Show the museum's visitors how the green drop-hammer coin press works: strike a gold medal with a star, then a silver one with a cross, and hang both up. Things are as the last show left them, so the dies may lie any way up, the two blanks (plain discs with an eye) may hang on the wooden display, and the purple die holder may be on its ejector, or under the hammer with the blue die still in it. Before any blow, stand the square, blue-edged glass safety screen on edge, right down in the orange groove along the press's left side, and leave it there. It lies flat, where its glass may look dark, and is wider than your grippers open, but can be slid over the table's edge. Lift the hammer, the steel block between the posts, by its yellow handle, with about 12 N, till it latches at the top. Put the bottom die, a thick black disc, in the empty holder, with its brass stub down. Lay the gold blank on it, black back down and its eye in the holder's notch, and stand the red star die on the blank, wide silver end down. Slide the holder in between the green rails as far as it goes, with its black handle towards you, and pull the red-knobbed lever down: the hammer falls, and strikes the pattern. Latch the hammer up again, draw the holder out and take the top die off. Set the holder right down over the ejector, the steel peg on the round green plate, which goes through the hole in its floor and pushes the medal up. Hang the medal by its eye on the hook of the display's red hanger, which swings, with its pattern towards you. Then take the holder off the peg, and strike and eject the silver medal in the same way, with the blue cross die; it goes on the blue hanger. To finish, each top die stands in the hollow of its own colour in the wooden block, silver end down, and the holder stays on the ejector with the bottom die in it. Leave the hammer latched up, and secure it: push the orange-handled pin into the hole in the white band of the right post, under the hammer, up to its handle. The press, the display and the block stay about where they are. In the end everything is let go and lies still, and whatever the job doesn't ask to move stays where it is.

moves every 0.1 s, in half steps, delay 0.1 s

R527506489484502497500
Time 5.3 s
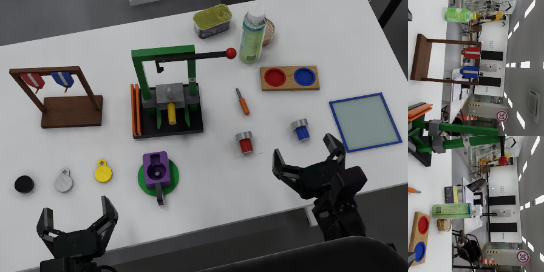C567 R543691332469509595595504530107e568653201 L431694304482497598598492518107e448652181

R553514478471504492500
R569510471468504489494e575474462
R567512471466504489494e589474474
R561510470466500487493
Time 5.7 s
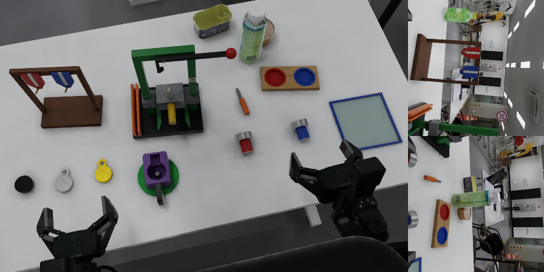C567 R553694328473530592596505526104e576650196 L431694304482497598598492518107e448652181

R563510470466502489500
R569510473468504489495e567478502
R568508475468506489500e571478513
R566510475466502487494
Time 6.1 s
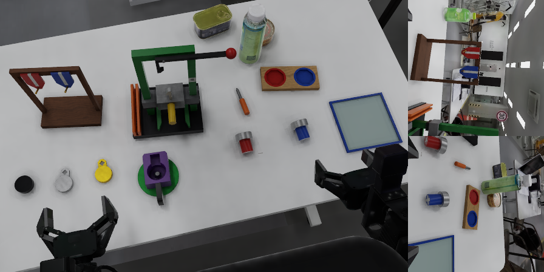C567 R566698322478554581597505522097e588646195 L431694304482497598598492518107e448652181

R566506477468502489500
R570504480468504489495
R569504482468506489500
R564502487471504490495
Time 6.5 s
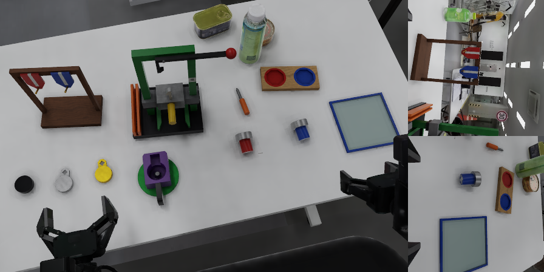C567 R579702315485575564598504519091e597645200 L431694304482497598598492518107e448652181

R553500491477504491500
R544500493481504492500
R525500499491502496500
R520500500492502498500e521494519
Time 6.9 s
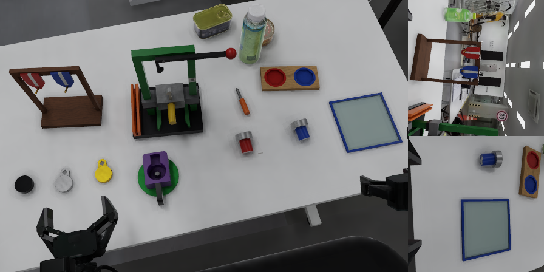C567 R588703312491585551599501517088e600645207 L431694304482497598598492518107e448652181

R522504492490502498500e523492519
R529502496491502496500
R519502496491500496500
R516502499493500496500
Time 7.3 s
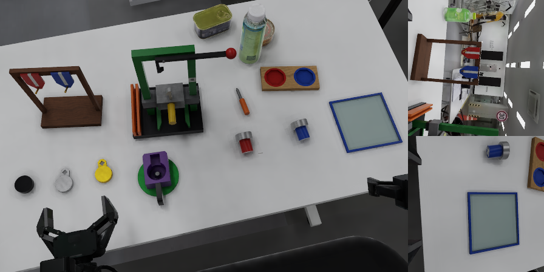C567 R592703311492589545599501516088e603645210 L431694304482497598598492518107e448652181

R515500499494500499500
R515502497492502498500
R517502497493502496500
R510500502e519488508
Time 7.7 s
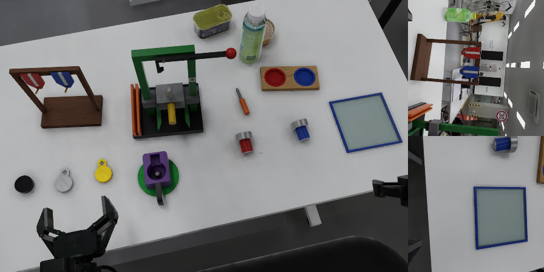C567 R595704310494591540599500515088e604644213 L431694304482497598598492518107e448652181

R504498501e518488502
R509500498
R502502498
hold
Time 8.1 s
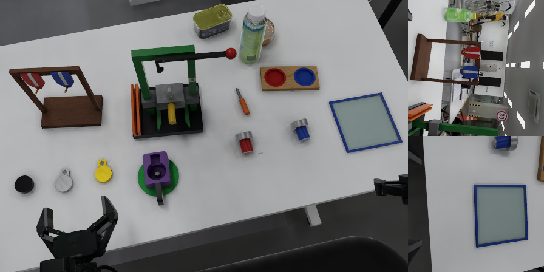C567 R595704310495592540599499515088e606643215 L431694304482497598598492518107e448652181

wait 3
R500508529502500500500
R496514558504498501500
R493514574506498501500
R493514574508498502495
R493516574506498501495e513492558
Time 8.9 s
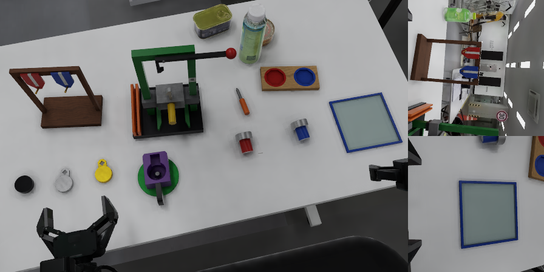C567 R595707320494591542599499515087e607644223 L431694304482497598598492518107e448652181

R493516572506498501500e512490560
R497514575
R495516574506500501500
R492512576506498501500
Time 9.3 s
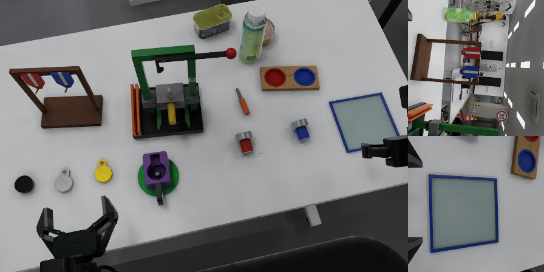C567 R594711335493589545599500516083e608643234 L431694304482497598598492518107e448652181

R493514574506498501500
R494512576506498501500
R493514574506498501500
R492512576506500501500
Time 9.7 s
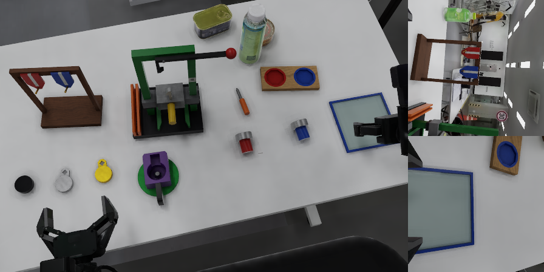C567 R594714349492587548598500517083e605642246 L431694304482497598598492518107e448652181

R488514575506500501500
R487514575506498501500
R489514571506498501500
R491512563
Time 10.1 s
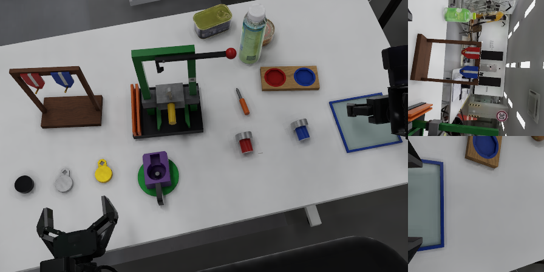C567 R593718363491585552598499518083e600640258 L431694304482497598598492518107e448652181

R489510553504498503500
R489506545
R494504531
R493506523
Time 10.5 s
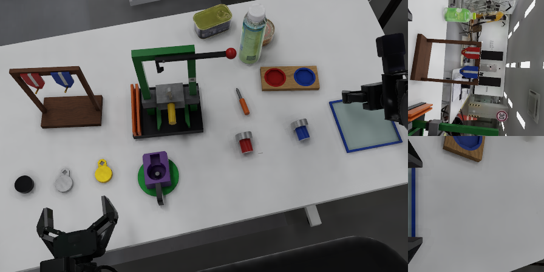C567 R592720373490584553598500519083e594637268 L431694304482497598598492518107e448652181

R492512519502500500500
R491514514
R491512512
R494508511
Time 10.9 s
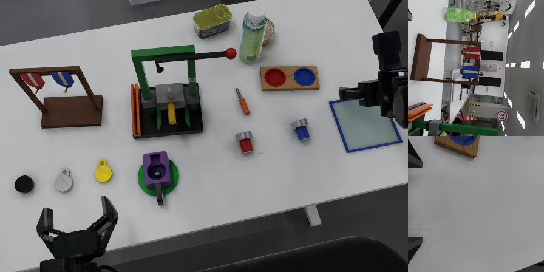C567 R592723376490584554598500518083e590635272 L431694304482497598598492518107e448652181

R494508511
R493510513
R492506509
R493500505
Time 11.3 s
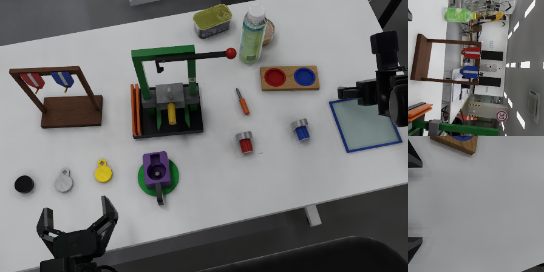C567 R592725378490584554598500518083e587633276 L431694304482497598598492518107e448652181

R495498503
R495498503
R493498503
R493500503
R496500501
hold
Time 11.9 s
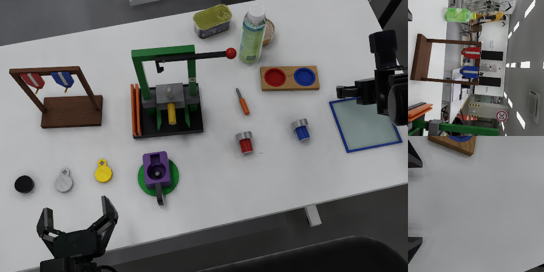C567 R591725378490584554598500518083e586633277 L431694304482497598598492518107e448652181

hold
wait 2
R500506498
R498510498
R498512498
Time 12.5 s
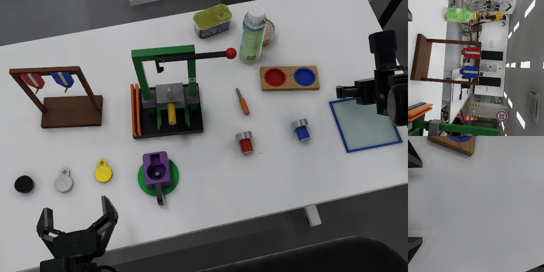C567 R591725378490584554598500518083e586633277 L431694304482497598598492518107e448652181

R498510502502500500500
R498506498
R500504490
R502506480498500500500
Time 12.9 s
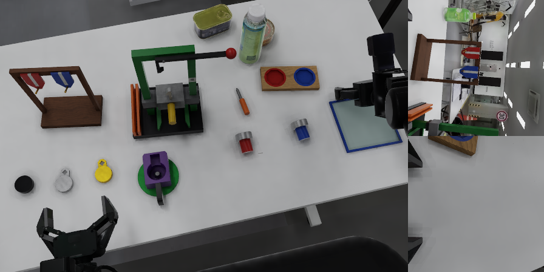C567 R590726378490583555598500519083e585633277 L431694304482497598598492518107e448652181

R508506473494500499500
R509506465490500498500
R510506461488500498500
R511508457490500498500
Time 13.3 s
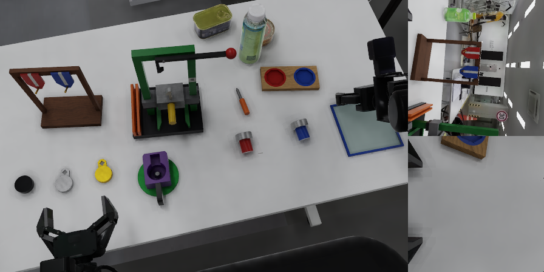C567 R591726373490585551598500519083e589636272 L431694304482497598598492518107e448652181

R509506455490502498500
R510506451490502498500
R510506451492500498500
R512508451492500498500
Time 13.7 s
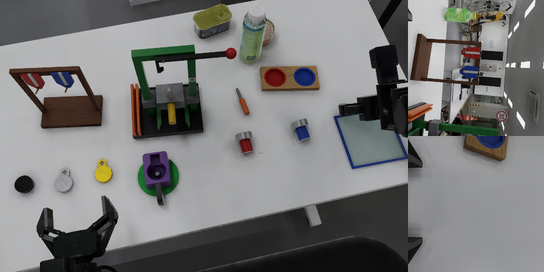C567 R592727365491588546598500518083e594638266 L431694304482497598598492518107e448652181

R513508449492500498500
R511506449492500498500
R511506449492500498500
R511506449492500498500
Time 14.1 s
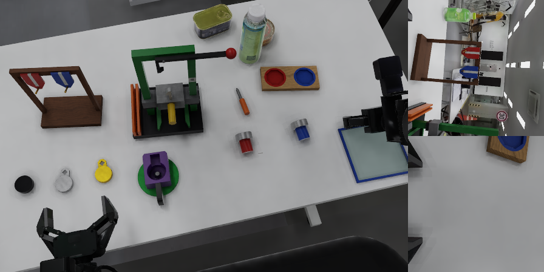C567 R593727356492590542598500519083e598640260 L431694304482497598598492518107e448652181

R510506453492500498500
R508506469494500499500
R508506473494500499500
R506504471
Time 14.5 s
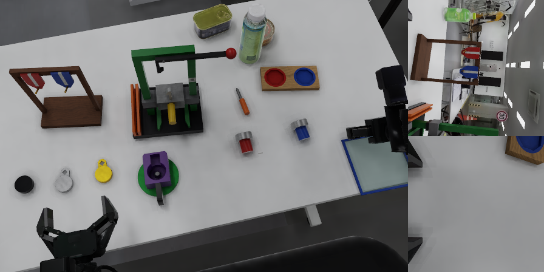C567 R594727350492592538598500519083e601641255 L431694304482497598598492518107e448652181

R506504471
R506504479
R506504481
R506504481
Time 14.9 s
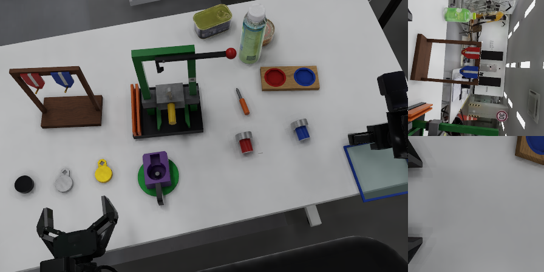C567 R595727346492592537598500519083e602641252 L431694304482497598598492518107e448652181

R506504479
R506502479
R506502483
R504502489
